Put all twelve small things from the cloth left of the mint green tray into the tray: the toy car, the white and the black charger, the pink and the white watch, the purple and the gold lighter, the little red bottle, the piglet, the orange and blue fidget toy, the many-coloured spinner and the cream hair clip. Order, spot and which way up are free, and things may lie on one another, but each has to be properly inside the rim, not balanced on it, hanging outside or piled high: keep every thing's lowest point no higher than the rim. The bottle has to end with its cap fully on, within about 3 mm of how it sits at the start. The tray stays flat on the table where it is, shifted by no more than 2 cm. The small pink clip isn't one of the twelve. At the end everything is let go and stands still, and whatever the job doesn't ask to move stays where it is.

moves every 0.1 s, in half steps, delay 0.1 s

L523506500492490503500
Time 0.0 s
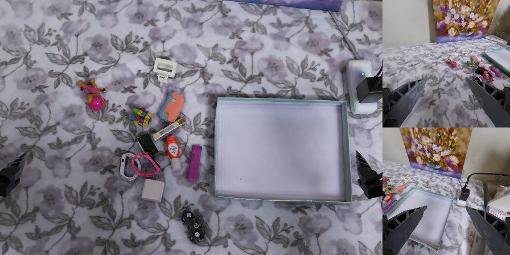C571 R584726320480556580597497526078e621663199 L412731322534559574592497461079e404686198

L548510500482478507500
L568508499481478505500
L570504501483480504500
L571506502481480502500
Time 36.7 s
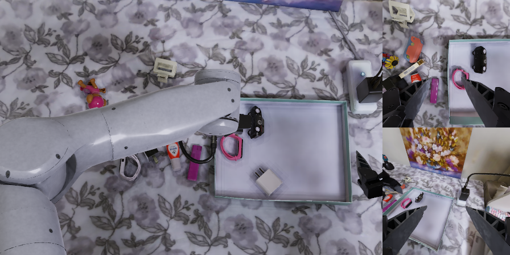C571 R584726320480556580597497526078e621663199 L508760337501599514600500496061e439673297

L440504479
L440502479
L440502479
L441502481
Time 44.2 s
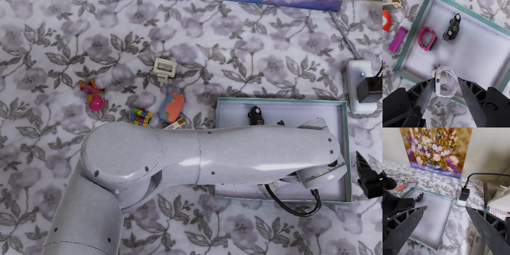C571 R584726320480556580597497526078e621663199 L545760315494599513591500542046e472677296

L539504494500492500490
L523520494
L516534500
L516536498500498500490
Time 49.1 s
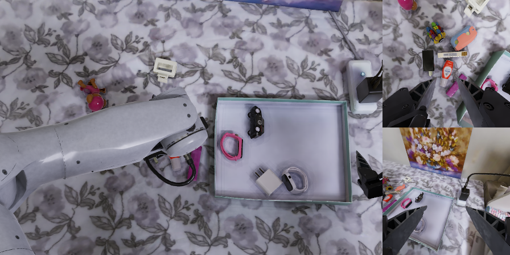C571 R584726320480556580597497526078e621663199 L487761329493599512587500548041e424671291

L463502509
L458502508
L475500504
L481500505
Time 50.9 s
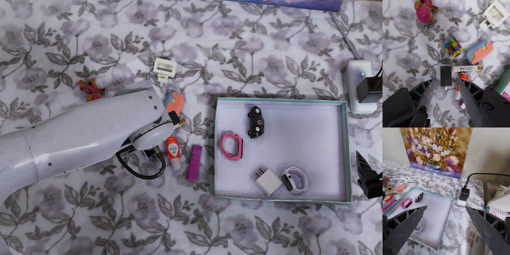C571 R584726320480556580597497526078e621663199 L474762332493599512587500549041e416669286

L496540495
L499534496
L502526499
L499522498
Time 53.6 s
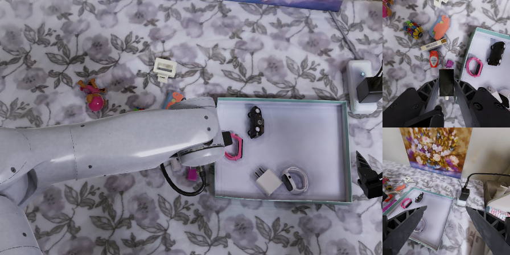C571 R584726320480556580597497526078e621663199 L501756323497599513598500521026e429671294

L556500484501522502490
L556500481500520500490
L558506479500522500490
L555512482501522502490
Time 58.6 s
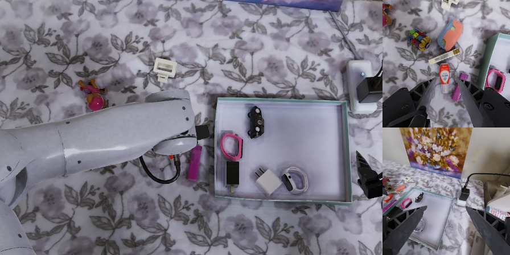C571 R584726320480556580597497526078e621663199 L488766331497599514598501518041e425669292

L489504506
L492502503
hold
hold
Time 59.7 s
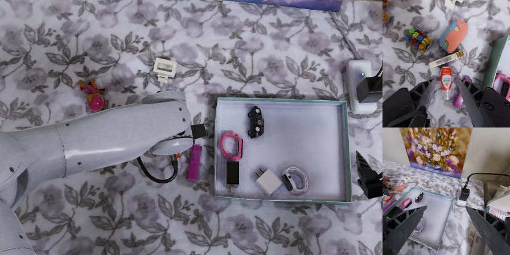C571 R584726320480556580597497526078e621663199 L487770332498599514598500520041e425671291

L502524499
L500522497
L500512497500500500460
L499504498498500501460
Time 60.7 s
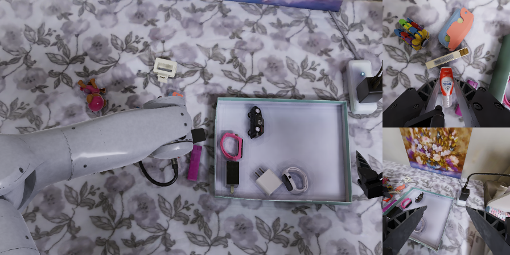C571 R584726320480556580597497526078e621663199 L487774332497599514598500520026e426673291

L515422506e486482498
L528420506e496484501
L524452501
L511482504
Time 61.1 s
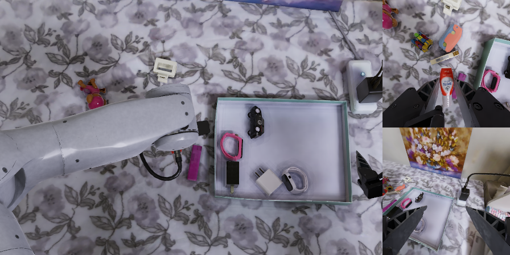C571 R584726320480556580597497526078e621663199 L489761332497599514598500520026e424670291

hold
hold
L527498499500512500490
L554498498500524500490
L566500499500530500490
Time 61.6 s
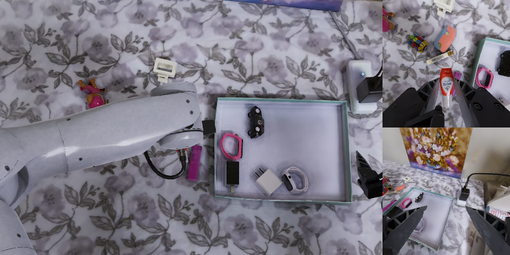C571 R584726320480556580597497526078e621663199 L495760332498599514599500512026e428669293

L564500500500530500490
L562500501500530500490
L564500500502530499490
L564500500502530499490
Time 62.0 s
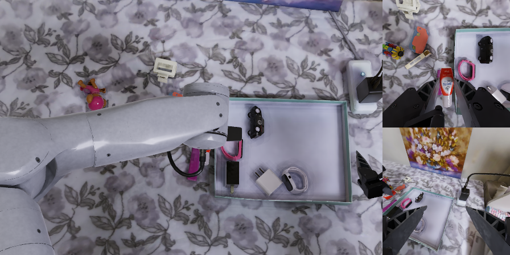C571 R584726320480556580597497526078e621663199 L506760331501599514600500492026e436670296

L564500500500530500490
L562500501501530502490
L564500500501530502490e551514506
L564500500500530500490e551516503
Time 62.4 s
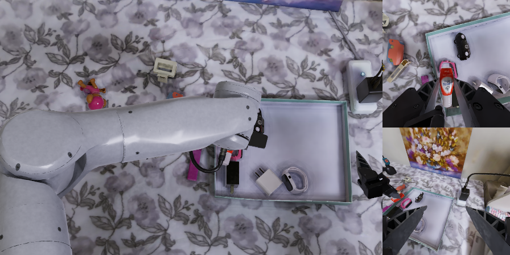C571 R584726320480556580597497526078e621663199 L521760331504599514594501467026e448671299

L567500498499530498490
L566500499500530500490
L564500497500528500490
L563500499500528500490
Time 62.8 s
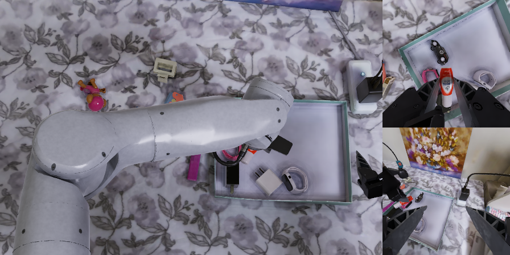C571 R584726320480556580597497526078e621663199 L532760331507599512586500450026e457672299

L564500500502530499490
L561504500502530499490
L560512498500528500490
L542530498500518503490
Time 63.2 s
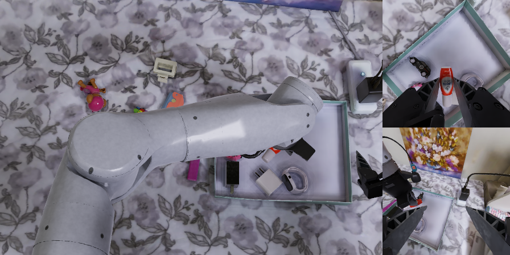C571 R584726320480556580597497526078e621663199 L545761331510599510573499432026e468672299

L523538497500510503490e544498491
L510538497e533494494
L502518506
L501514504
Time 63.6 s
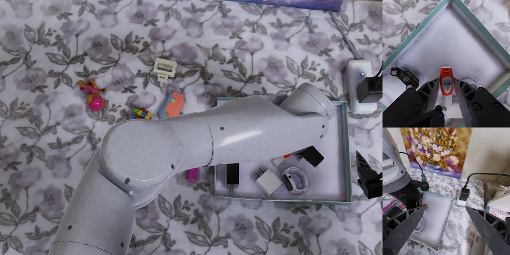C571 R584726320480556580597497526078e621663199 L550767330510599509568500427026e477673297

L501518502
L499522498
L499518498e510490500
L500514500e511486501
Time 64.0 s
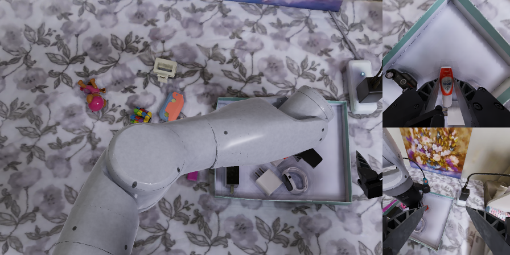C571 R584726320480556580597497526078e621663199 L550771330510599509568500427026e479674296

L498510507
L500510503
L500512500
L500510500
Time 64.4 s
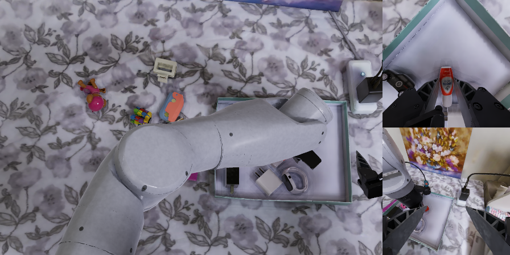C571 R584726320480556580597497526078e621663199 L550773330510599510568500427026e481673295

L500506500500500500514
L500502500500500500510e501492502
L500500500500500500507e501490502
hold
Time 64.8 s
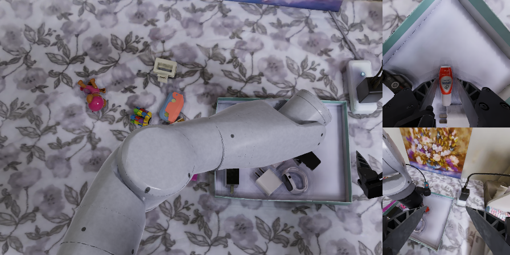C571 R584726320480556580597497526078e621663199 L550774330510599509568500427035e481673295

hold
hold
hold
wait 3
L497456500
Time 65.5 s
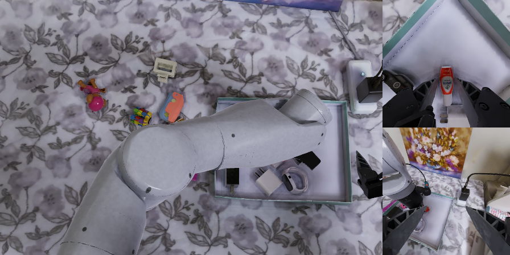C571 R584726320480556580597497526078e621663199 L550774330510599509568500427035e481672296

L496410501500498500500
L476416514502490499522
L454446519502482499522
L438478519502478499512
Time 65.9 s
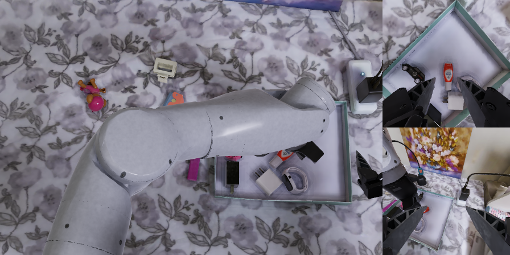C571 R584726320480556580597497526078e621663199 L547761331509599510572500431049e475665299

L438492519502480499500
L437500517500482500500
L437500517500482500500
L434502517500480500500
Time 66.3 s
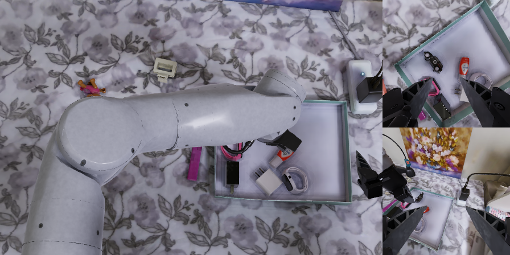C571 R584726320480556580597497526078e621663199 L535759334508599512581500442056e463662301

L434502517500480500500
L435502518500482500500
L437502517498482501500
L434502517498480501500
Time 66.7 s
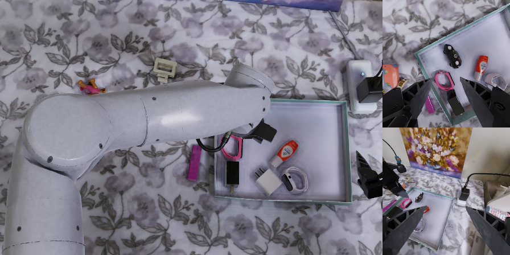C571 R584726320480556580597497526078e621663199 L522759338507599512589500454056e453661301

L435502518500480500500
L434502517500480500500
L436500516500480500500
L436500516501480502500
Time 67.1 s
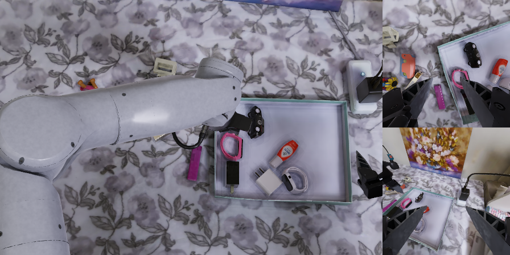C571 R584726320480556580597497526078e621663199 L509760341505599513594499467056e444660300

L436502516501482502500e453512486
L436502516500482500500e452514485
L437504514499480498500
L438502516499480498500
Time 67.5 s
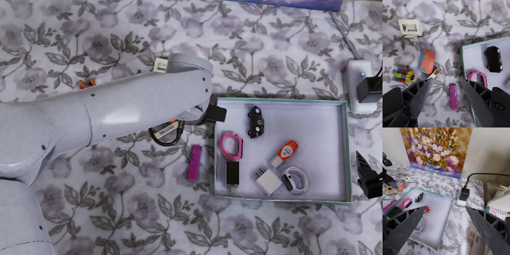C571 R584726320480556580597497526078e621663199 L496760344503599514598500480056e435661298

L438502516500480500500
L437502517500480500500
L436502516500480500500
L434502517500480500500e465512482
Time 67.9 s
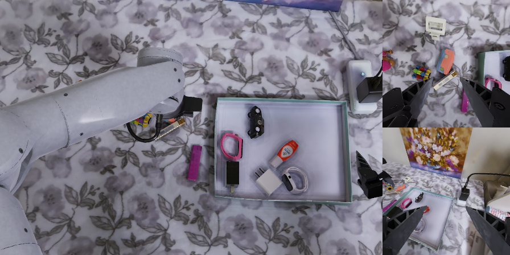C571 R584726320480556580597497526078e621663199 L484760348501599514600499493056e428661295

L436502516498480501500e467514481
L436502516500480500500
L437502514500480500500
L436502516500480500500
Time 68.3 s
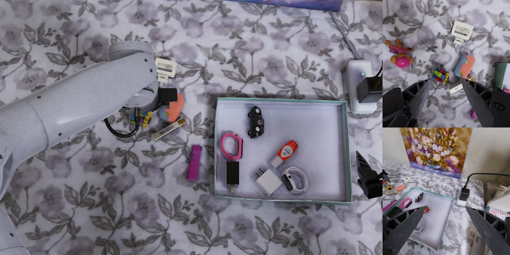C571 R584726320480556580597497526078e621663199 L471760351499599514600500507056e422663292

L437502517500480500500
L435502518500480500500
L437502517500480500500
L440502515500480500500e482514484
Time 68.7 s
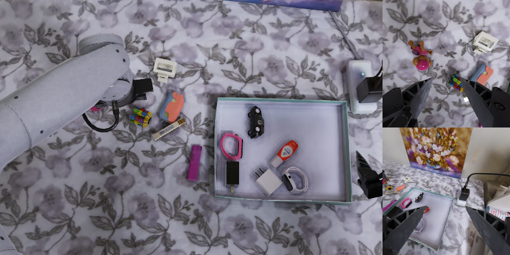C571 R584726320480556580597497526078e621663199 L459761354497599514598500521056e418663289

L450502511500484500500e483516485
L461504508499488498500
L477502506500492500500
L481502505500494500500
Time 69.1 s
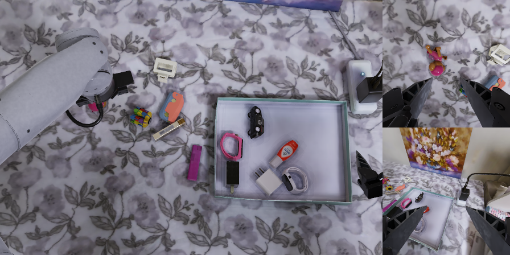C571 R584726320480556580597497526078e621663199 L449761357496599513595500531056e416664287

L480502503500494500500
L478502505500494500500
L483502504500494500500
L485502504
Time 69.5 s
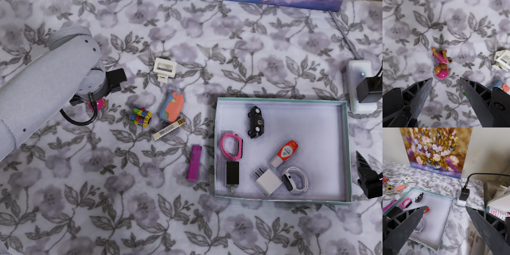C571 R584726320480556580597497526078e621663199 L446761357495599513594500534056e415665287

L487500503500496500500
L487500503500494500500
L485502504
L487502503
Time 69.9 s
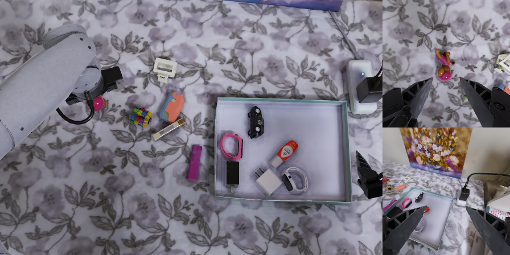C571 R584726320480556580597497526078e621663199 L444762358495599513593500537056e415665286

L493500501
L497500500
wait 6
L497518502
L497536505500498500500
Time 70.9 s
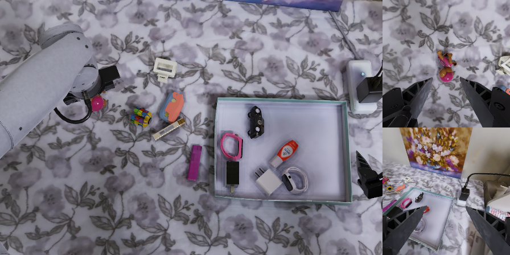C571 R584726320480556580597497526078e621663199 L443762359495599513593500537056e415665286

L500540500
L502536499
L500530500
L500526500
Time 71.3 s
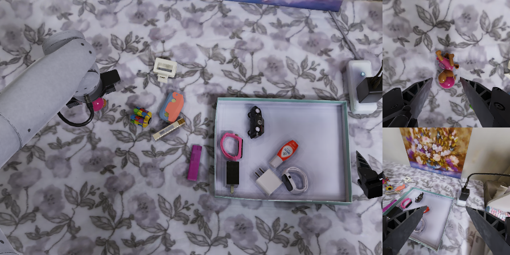C571 R584726320480556580597497526078e621663199 L443769359495599513593500538056e418668287

L502520499
L502518499
L500512500500500500460
L499506498500500500460
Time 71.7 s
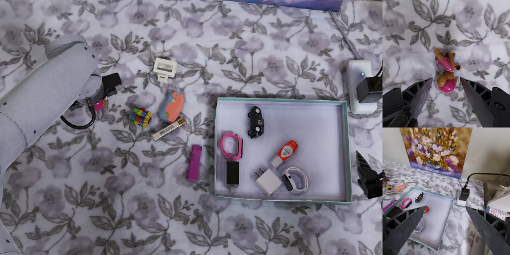C571 R584726320480556580597497526078e621663199 L443773359495599513592500538049e419670288

L502502499500500500460
L502502499500500500460
L502502499500500500460
L502502499500500500460
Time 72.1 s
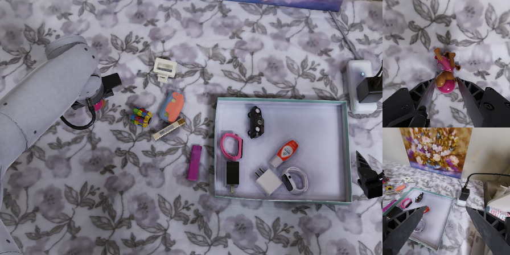C571 R584726320480556580597497526078e621663199 L443773359495599513592500538041e419670288

L500470497
L500440497
L511420504
L525418503e477480487
L521450504e487496490
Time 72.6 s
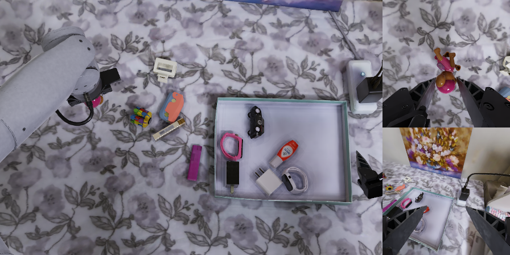C571 R584726320480556580597497526078e621663199 L444762358494599512592501538041e416666287

L511482504
hold
hold
hold
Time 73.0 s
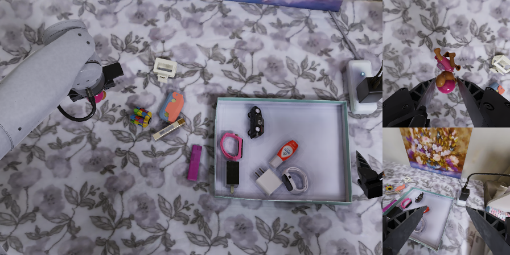C571 R584726320480556580597497526078e621663199 L446758358495599513592500538041e414666286

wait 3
L525498496500506500490
L552498492503512500490
L568498492503516500490
L567498490501516502490
L565500489503514500490
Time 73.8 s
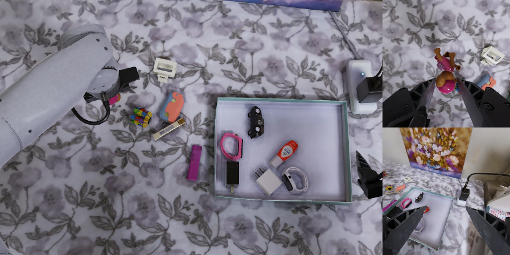C571 R584726320480556580597497526078e621663199 L455757357496599514595500531041e416666287

L567500488503514500490
L565502489501516502490e520518509
L565502489501516502490e523522510
L570502485500514497490
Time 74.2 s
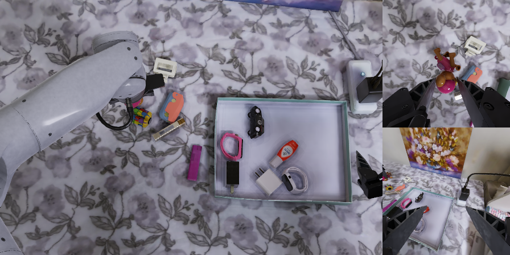C571 R584726320480556580597497526078e621663199 L469757354496599517598501519041e421668290

L570500488502514499490
L567500490503514500490
L567502488503516500490
L564502487502516499490
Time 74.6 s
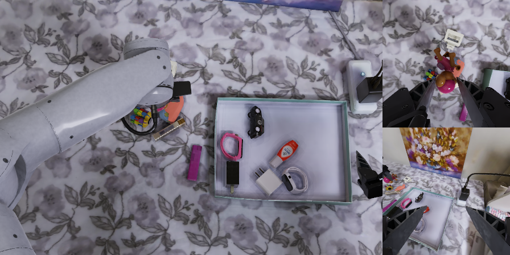C571 R584726320480556580597497526078e621663199 L483757352498598519600500509041e426670292

L566502486502514499490
L566502486503514500490e534520511
L566504486501516502490e537522508
L570502485500516500490
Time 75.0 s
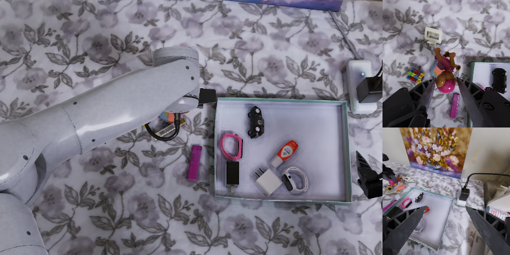C571 R584726320480556580597497526078e621663199 L494757350500598520600500500041e432672294

L567500490502514499490
L565500489502514499490
L565502489502514499490
L564502487503514500490
